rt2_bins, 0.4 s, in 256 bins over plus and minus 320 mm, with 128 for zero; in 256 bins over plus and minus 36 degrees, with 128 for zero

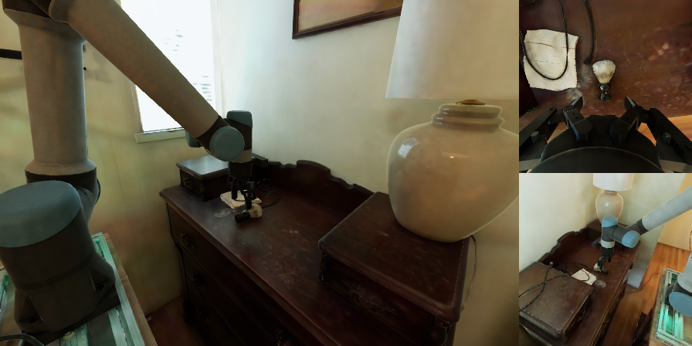R 457 14 74, -1 1 -100, -14 -99 -1, 85. Camera 62 -489 427, 65 67 -36, 72 -69 1

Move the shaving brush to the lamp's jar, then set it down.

0 128 128 138 128 128 128 0
